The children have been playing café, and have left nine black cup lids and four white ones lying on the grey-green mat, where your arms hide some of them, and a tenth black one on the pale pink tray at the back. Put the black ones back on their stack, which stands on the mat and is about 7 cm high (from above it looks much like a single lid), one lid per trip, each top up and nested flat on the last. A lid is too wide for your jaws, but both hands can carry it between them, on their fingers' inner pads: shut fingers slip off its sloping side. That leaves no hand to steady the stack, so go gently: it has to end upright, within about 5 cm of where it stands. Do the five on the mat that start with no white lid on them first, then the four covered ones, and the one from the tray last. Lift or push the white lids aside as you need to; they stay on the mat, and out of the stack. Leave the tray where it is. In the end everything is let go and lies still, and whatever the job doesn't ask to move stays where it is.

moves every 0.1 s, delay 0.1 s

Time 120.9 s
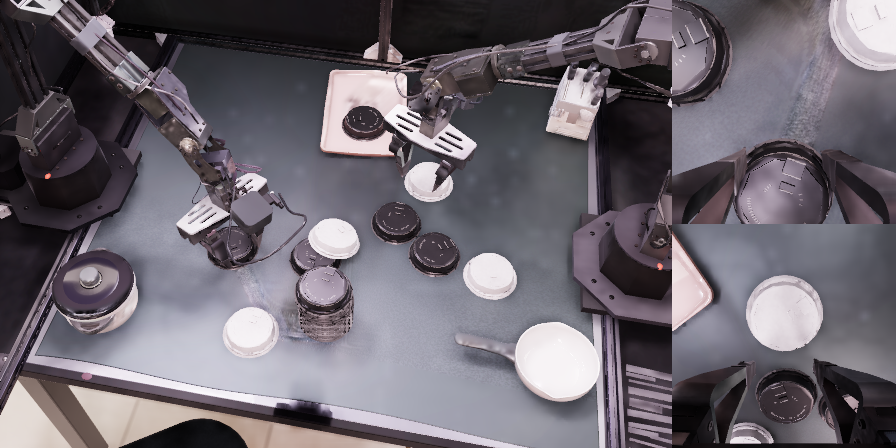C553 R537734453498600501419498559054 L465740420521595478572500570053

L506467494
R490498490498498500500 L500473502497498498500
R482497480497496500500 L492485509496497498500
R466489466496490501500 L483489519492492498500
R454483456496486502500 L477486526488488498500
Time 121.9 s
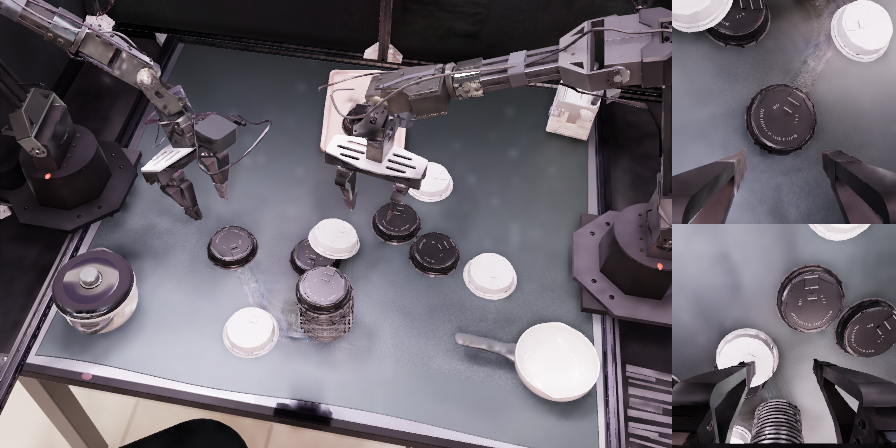C553 R511726427498599490405501531054 L451724435535585460550519585053

R458510459496484503500 L479499520483484498500
R471518472497488503500 L486505512488488499500
R480520482498492503500 L492508507492492500500
R488511492499496502500 L496507501495497500500
R492502496 L498504499497499501500
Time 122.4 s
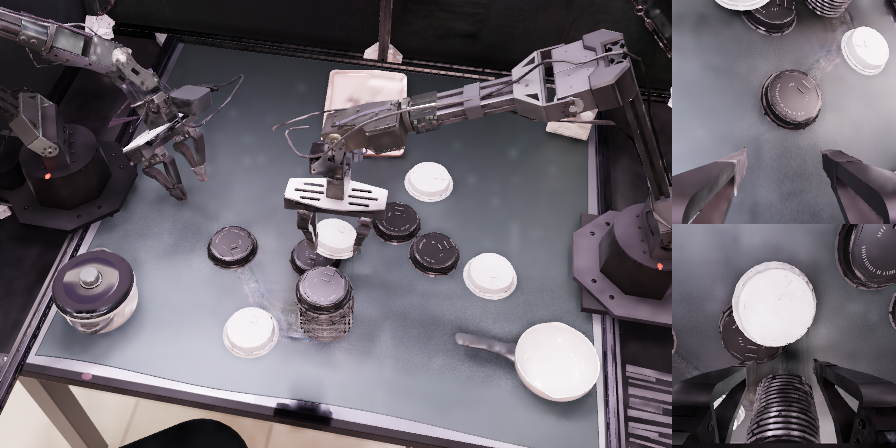C553 R500734416498599486401501515054 L446725441545577455537530588053

R494495497 L498503498
R495494496 L498502498
R495494496 L499502498
R496495496 L499502498
R497496497 L499502499
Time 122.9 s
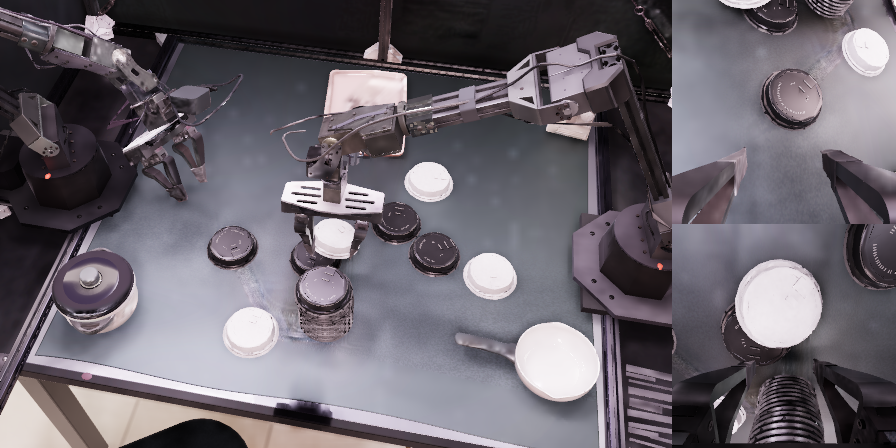C553 R500734416498599486401500515054 L445726441545577454536532588053

R498497498
R498497499
R499498500
R500498500
R500498500
R500498500
R500498500
hold
R503511503500501499500
R506523507501502498500
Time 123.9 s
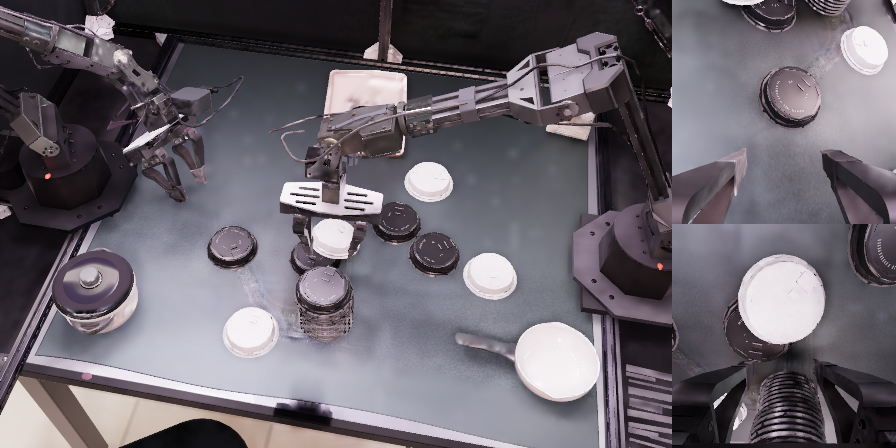C553 R499734415497599486401499514054 L445726441544577453536533587053

R508521516500502498500
R509516526500501497500
R509511533500502497500
R510511534500502497500
R508514533
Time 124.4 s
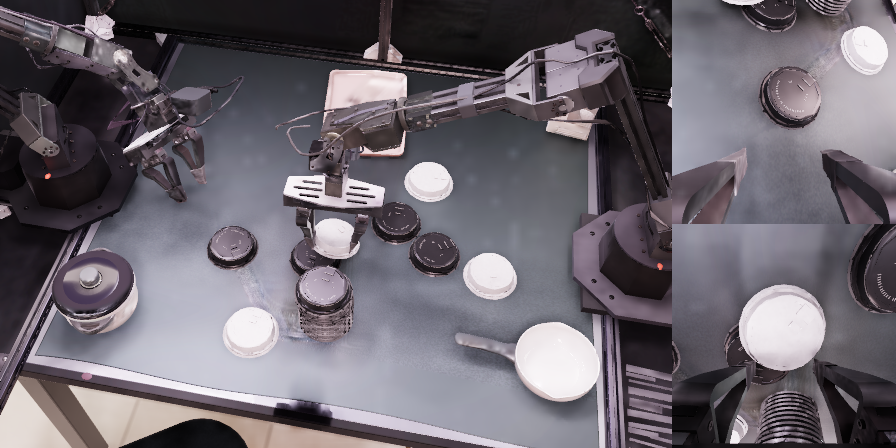C553 R500737424497599486401499515054 L445726441544577453536533587053

R506519533500501499500
R506518533
R506515534
R507512533
R506508534
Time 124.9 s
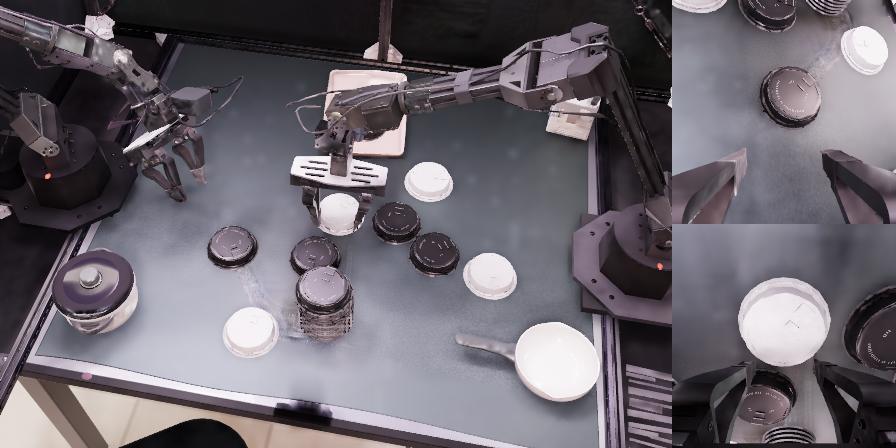C553 R502741437496599486401498515054 L445726441544577453536533587053

R506506533
R507506533
R507506532
R507506533
R507506533
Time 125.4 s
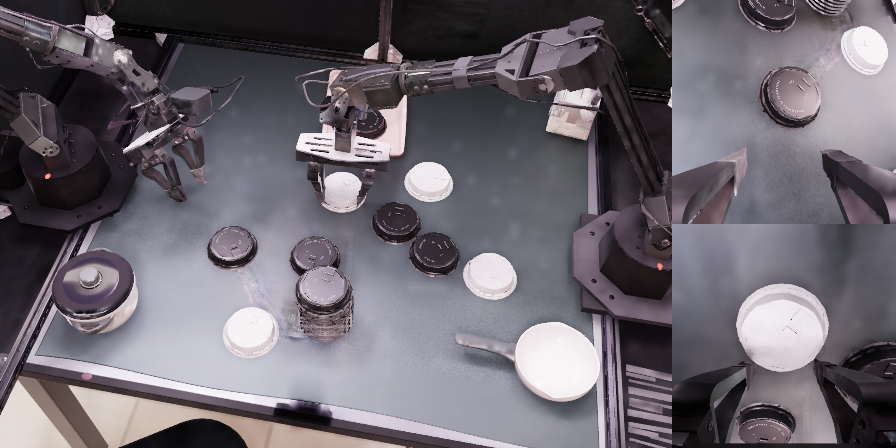C553 R504741450496599486401498515054 L445726441544577453536533587053

R507506533
R503498522501501500500
R499491509
R499480499
R498469495
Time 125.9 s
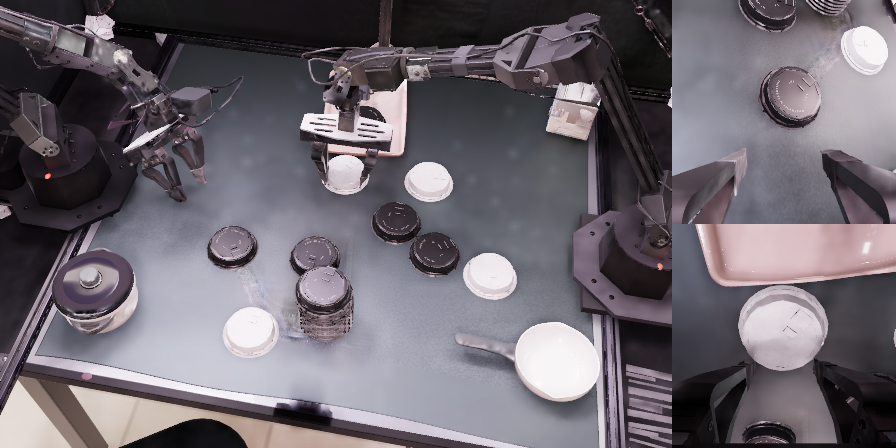C553 R505739457497599486401499515054 L445726441544577453536533587053

R495474483500497501500
R493485472499496501500
R489496453496491500500
R488502438494488498500
R487501429493485498500
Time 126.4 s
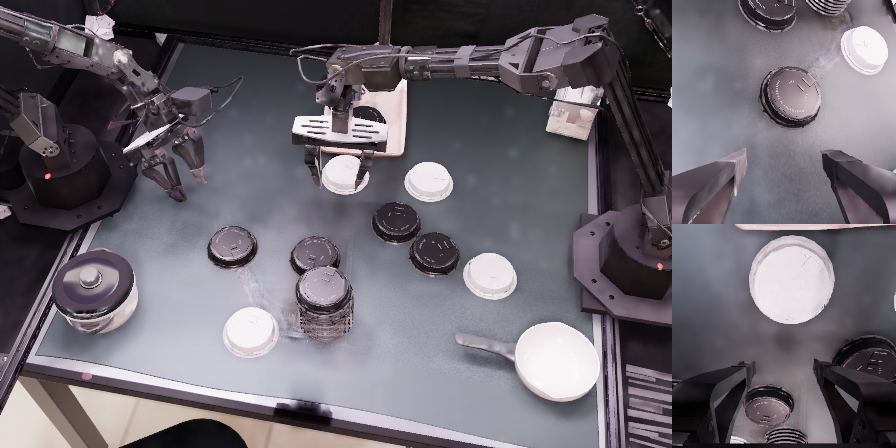C553 R501733443498598483400499506054 L445726441544577453536533587053

R486500427493483499500
R486506434494483499500
R488511441494484499500
R492517458495489499500
R494520472496492499500
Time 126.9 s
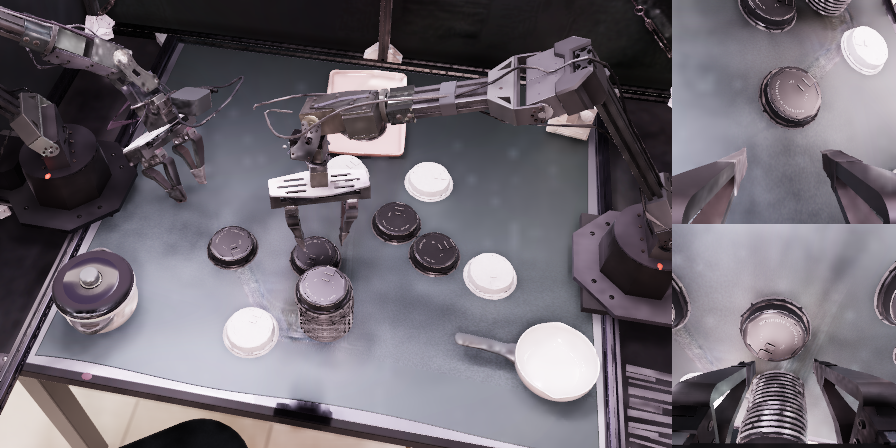C553 R496733415503597474402498481054 L445726441544577453536533587053

R497516487498496499500
R498510496
R499506500
R500506500
R500505500
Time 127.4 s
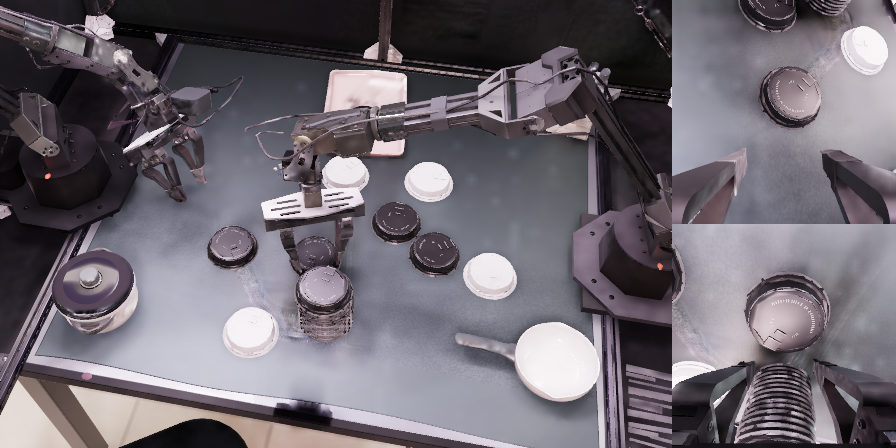C553 R495736412504596473403498478054 L445726441544577453536533587053

R500505500
R500504500
R500502500
hold
hold
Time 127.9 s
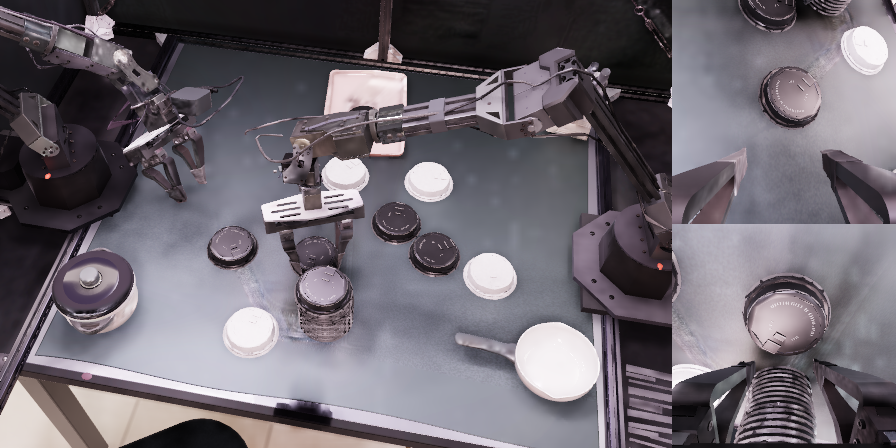C553 R495737412505596473403499478054 L445726441544577453536533587053

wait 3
R500508504
R499515508500501500500
R497513517
R497507524
R496502529
R495500531
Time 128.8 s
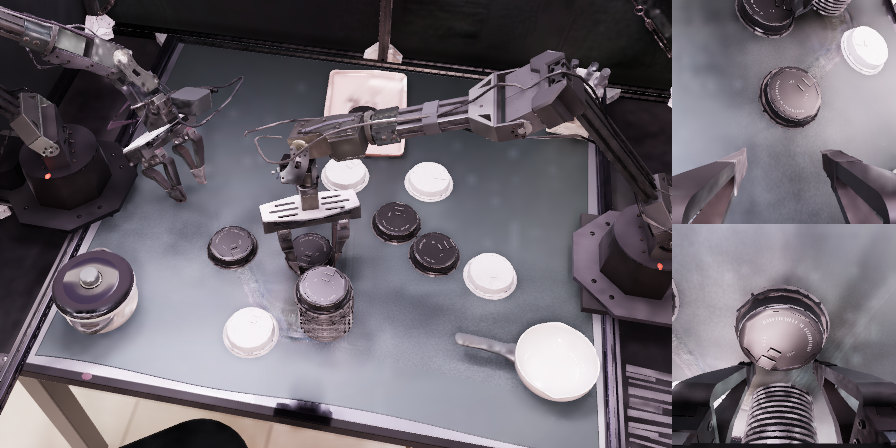C553 R493741417505596472402498478054 L445726441544577453536533587053

R495499530
R495498530
R495499529
R495499530
R496499530
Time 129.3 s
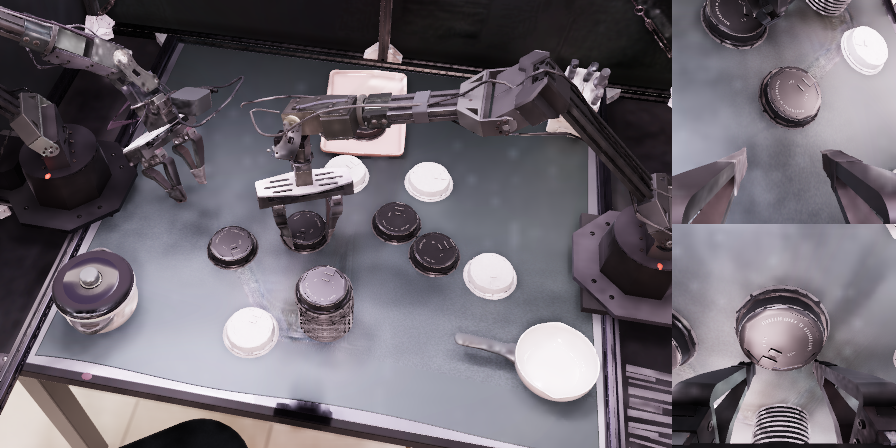C553 R490741428505596472402498478054 L445726441544577453536533587053

R496499530
R495498530
R495498529
R496489519501500501500
R496481508502500503500
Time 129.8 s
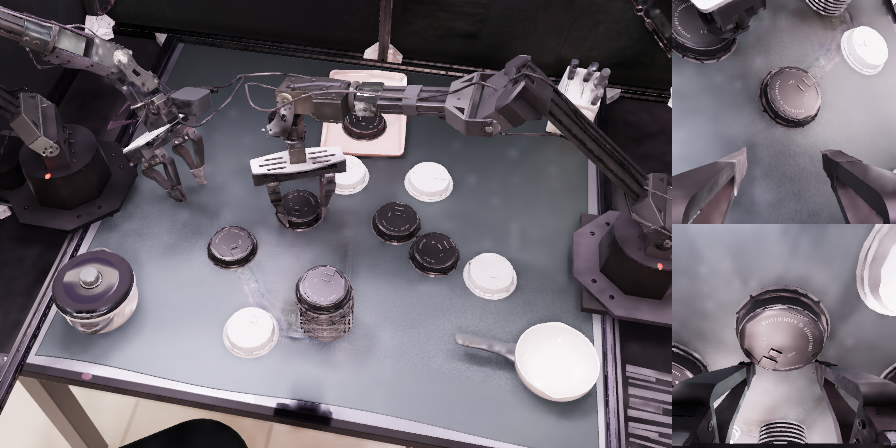C553 R488741440505596473402499478054 L445726441544577453536533587053

R498471499
R499460495
R504466495505495503500 L510496503501500499500
R508478498510490504500 L519492506501500498500
R514486500517481507500 L526488509
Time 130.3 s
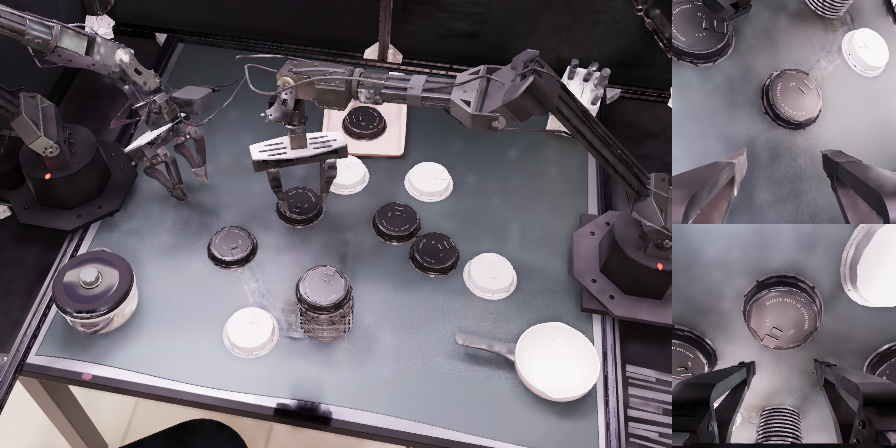C553 R489733439504597478404498473054 L448725442545577454536532588053

R516485502523475510500 L530486510
R514482502527472512500 L531486510
R514482503528471512500 L529486510
R514484504528471511500 L528488509500499499500
R514485504527472511500 L527490509
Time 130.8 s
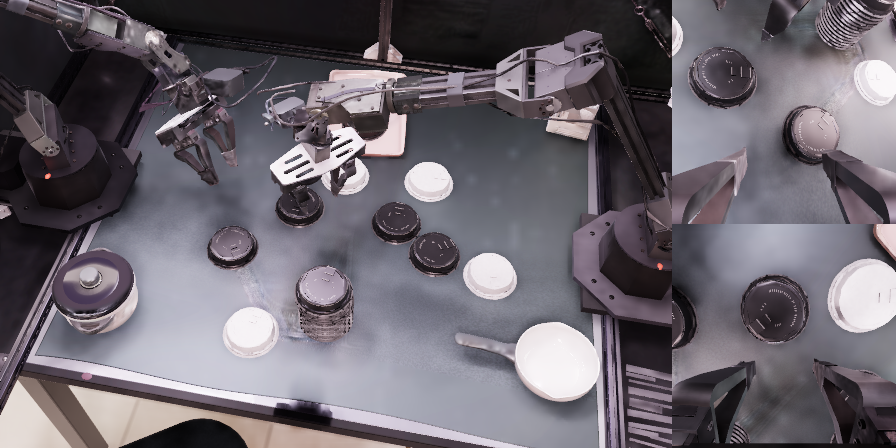C553 R496730439491598515423503437054 L460719446545576454537531588053

R513488504527471511500 L526496509
R512491503527470511500 L524501508
R510495502525472510500 L520512507499500500500
R509499501523474509500 L518519507500500500500
R508504501518480507500 L513525505
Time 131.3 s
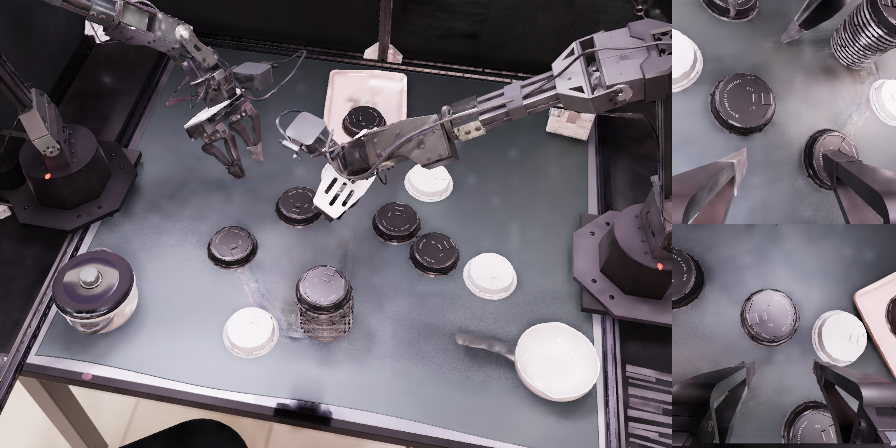C553 R501728440465584542452523415054 L470723449544576453537532587053

R505505500513485505500 L510526504500500501500
R504503499507491502500 L505516502
R503500500504496501500 L503505501
R503498500 L502499501
R502498500 L502498501
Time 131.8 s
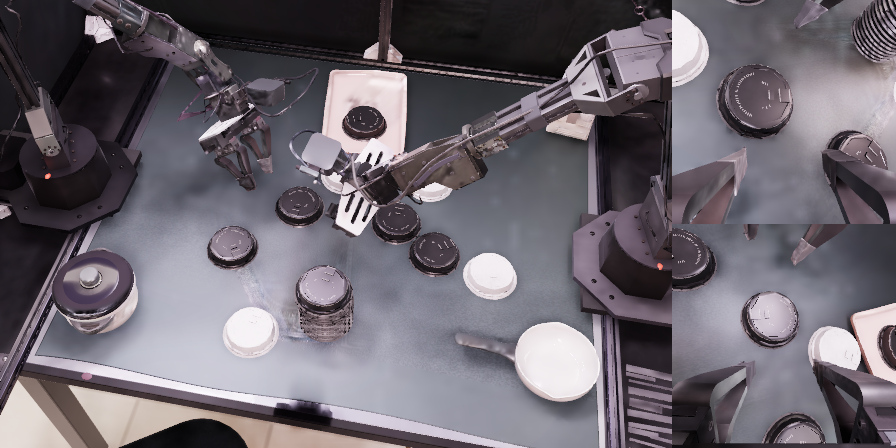C553 R501730440456577546462531413054 L472730450543577453536533587053

R503498500 L502497500
R503499500 L502497500
R502499499 L501497500
L501498500
L501498500
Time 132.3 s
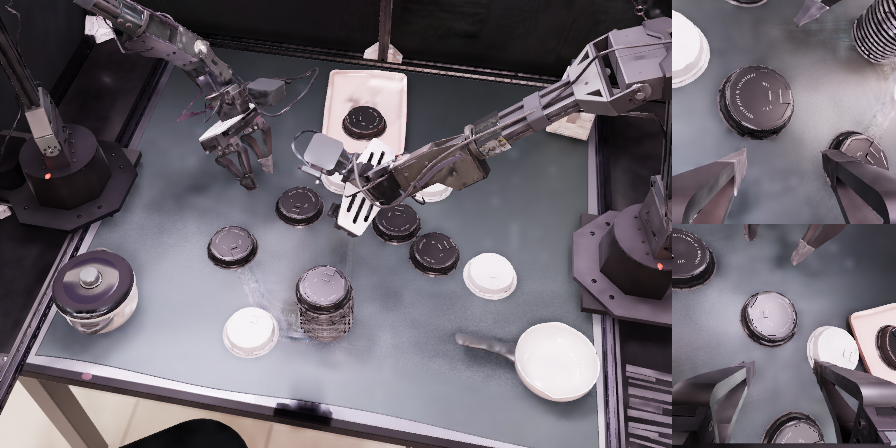C553 R502729440455577546462531413054 L472730450543577453536533587053

L501498500
L501498500
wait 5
R486507501499499499500 L507507503
R472513501 L515515506499500500500
R463521501 L523523506
R464526501 L528527504
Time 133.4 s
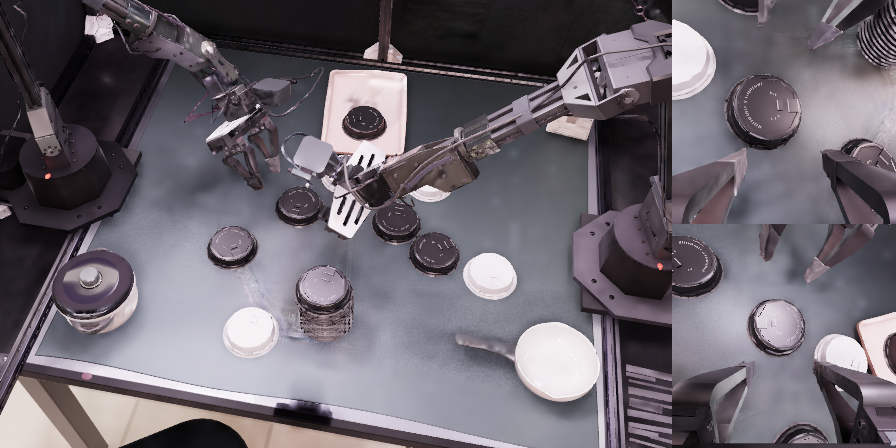C553 R495732440455577545463530412054 L477732452545576453537532587053

R474527504 L522526501
R483525507500501500500 L515524498
R492520509500501499500 L503521493
R498518510 L495519491499500503500
R499510514 L494511487499500503500
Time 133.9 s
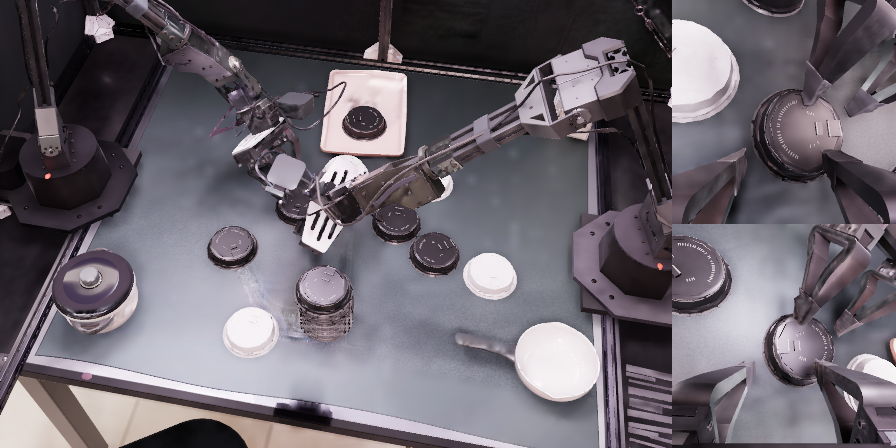C553 R488740440455577545464530412054 L484740453546576453536532588053

R499506517501501499500 L493507484499501503500
R503504526501504499500 L491505480499503503500
R507502533501505499500 L490504476499505502500
R507502530501505499500 L490504480499505502500
R506502526501504499500 L491504486499504502500
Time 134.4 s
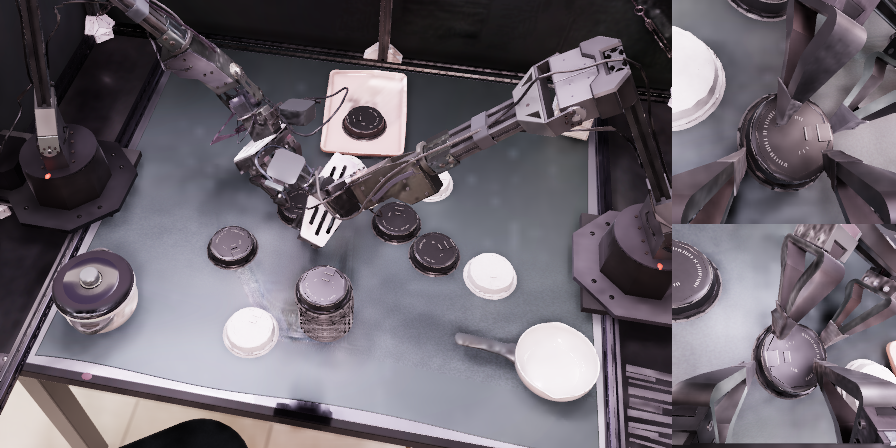C553 R487740443455577545463530412054 L485740450546575453535532588053

R507502525502504498500 L490505485499504503500
R507502525502505498500 L490504486499504503500
R507502525501505499500 L490504485499504502500
R506502525501505499500 L490504485499504502500
R507502525502504498500 L491504485499504502500
R506502525501504499500 L490504485499504503500
R506502524501505499500 L491504485499504503500
